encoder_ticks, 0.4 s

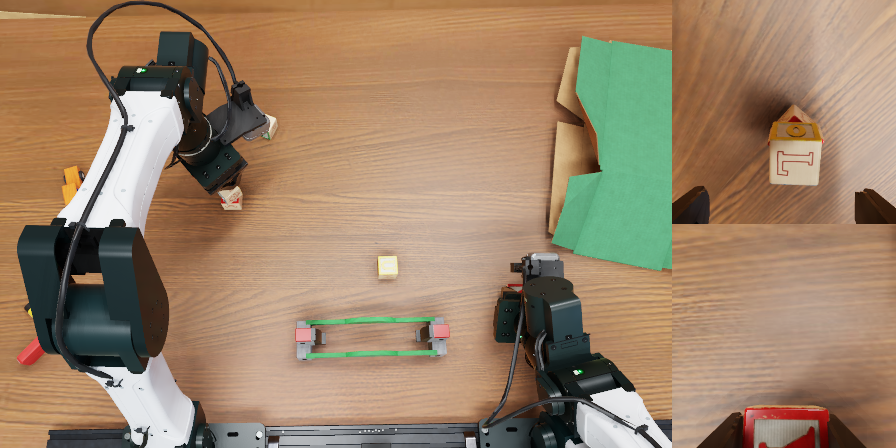R joints 13 50 5 -6 9 12, 214 -230 25, 63 -2 -78, -4 -100 0, 29. L joints -2 113 91 -63 4 47, 396 216 114, 10 -8 -99, -77 -64 -2, 59. Camera 37 37 882, 33 1 -94, -2 -100 -1
2194,2620,2100,1974,2146,2182,29,2020,3333,3089,1334,2096,2586,59

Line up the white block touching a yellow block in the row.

2194,2620,2100,1974,2146,2182,12,2021,3339,3072,1338,2099,2581,58
